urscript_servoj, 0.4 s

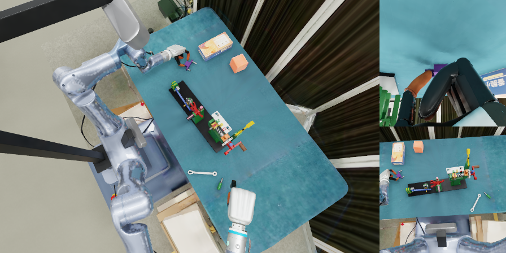R joints -15 -70 103 -75 156 75 89, 301 -359 302, -17 55 -82, 64 70 33, 14, tips -34 96 110, -57 110 137, -43 77 79, -57 76 66, -73 78 56. L joints -71 -97 45 -66 -1 56 -36, 500 357 18, 36 -62 -69, 87 49 1, 37, tips 14 91 123, 35 129 142, 30 83 80, 44 81 69, 59 84 56. Camera 197 -224 1051, 12 20 -97, 87 -50 0
servoj([-0.2553, -1.2289, 1.7976, -1.3119, 2.7242, 1.3137, 1.5546]) # right
rq_move(218) # right
set_thumb([-0.034, 0.096, 0.110]) # right
set_index([-0.057, 0.110, 0.137]) # right
set_middle([-0.043, 0.077, 0.079]) # right
set_ring([-0.057, 0.076, 0.066]) # right
set_little([-0.073, 0.078, 0.056]) # right
servoj([-1.2458, -1.6977, 0.7840, -1.1578, -0.0089, 0.9707, -0.6261]) # left
rq_move(162) # left
set_thumb([0.014, 0.091, 0.123]) # left
set_index([0.035, 0.129, 0.142]) # left
set_middle([0.030, 0.083, 0.080]) # left
set_ring([0.044, 0.081, 0.069]) # left
set_little([0.059, 0.084, 0.056]) # left

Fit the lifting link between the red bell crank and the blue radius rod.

rq_move(205) # right
servoj([-1.2441, -1.7201, 0.7786, -1.1238, -0.0281, 0.9534, -0.6126]) # left
rq_move(147) # left
set_thumb([0.014, 0.092, 0.122]) # left
set_index([0.035, 0.128, 0.142]) # left
